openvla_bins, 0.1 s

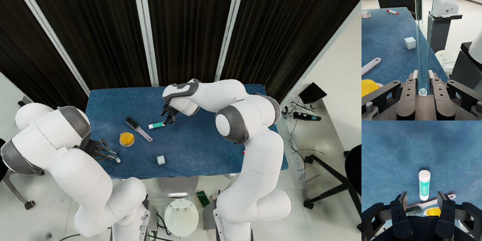R -99 -14 1236, -57 50 65, 23 86 -45, 50. L -358 177 1098, 85 39 36, -21 86 -46, 16. Camera 1160, 1 -47 -88

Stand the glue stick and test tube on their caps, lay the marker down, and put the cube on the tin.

127 129 129 128 128 128 150 128 128 128 128 128 128 0
